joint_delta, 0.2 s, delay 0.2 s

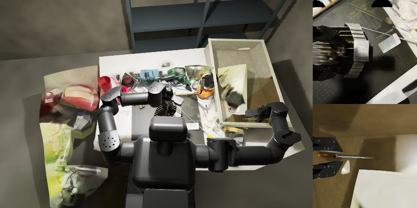R joints -22 -85 43 -66 14 -17 55, 388 -695 36, 16 -21 -96, 99 8 14, 26. L joints -77 23 -87 -107 -3 54 -82, 377 -33 107, -7 -12 -99, -86 51 0, 47. Camera -190 30 1275, 47 2 -88, 4 -100 0

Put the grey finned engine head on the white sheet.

R502500501499500500499501 L497495496515500488498501
